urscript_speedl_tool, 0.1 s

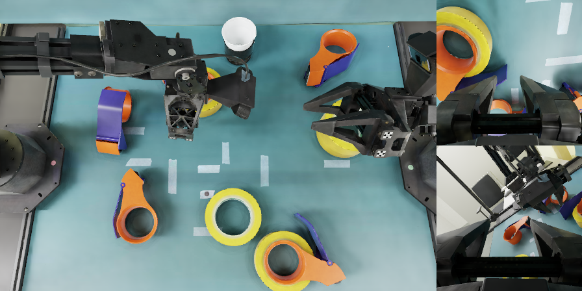R 136 434 169, -100 -1 2, 1 62 78, 54. L -90 577 236, -12 99 2, -8 1 -100, 31. Camera 679, -4 96 28, 100 4 0

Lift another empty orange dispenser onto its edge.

speedl(in_tool([0.000, 0.000, 0.000, 0.00, 0.00, 0.00]), a=5) # right
rq_move(31) # right
speedl(in_tool([-0.036, 0.140, -0.006, 0.03, -0.05, 0.03]), a=5) # left
rq_move(132) # left
